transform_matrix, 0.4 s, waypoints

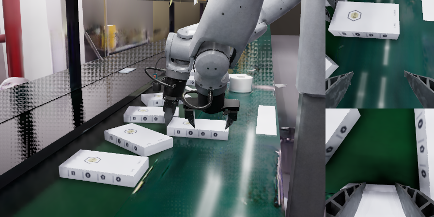R 442 26 29, 16 2 -99, 9 -100 0, 45. L 282 189 76, 8 -50 -86, -99 -14 -1, 83. Camera 154 1113 397, 26 -92 -28, -96 -27 0
right matrix: 0.984 0.088 0.158 0.442 0.087 -0.996 0.019 0.026 0.159 -0.005 -0.987 0.029; gripper: 0.045
left matrix: 0.112 -0.990 0.082 0.282 -0.853 -0.138 -0.503 0.189 0.509 -0.014 -0.860 0.076; gripper: 0.083

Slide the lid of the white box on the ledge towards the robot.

right matrix: 0.985 0.091 0.144 0.420 0.089 -0.996 0.017 0.023 0.145 -0.004 -0.989 0.024; gripper: 0.044
left matrix: 0.092 -0.994 0.055 0.280 -0.862 -0.107 -0.495 0.187 0.498 -0.002 -0.867 0.072
